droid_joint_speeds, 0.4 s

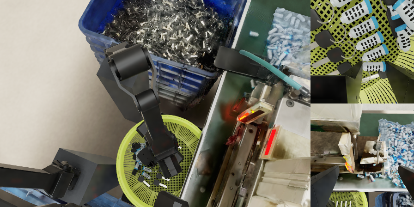R joints 2 69 74 -44 1 1, 350 -202 288, 77 0 -63, 1 -100 0, 86. L joints -43 123 58 -28 -4 72, 232 7 -102, 0 9 -100, -90 43 4, 28. Camera 244 -73 767, -10 24 -97, 93 38 0

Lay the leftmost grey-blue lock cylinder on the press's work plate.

[0.00, 0.00, 0.00, 0.00, 0.00, 0.00, 0.00, 0.02, -0.30, 0.08, -0.36, 0.02, -0.01, 1.00]
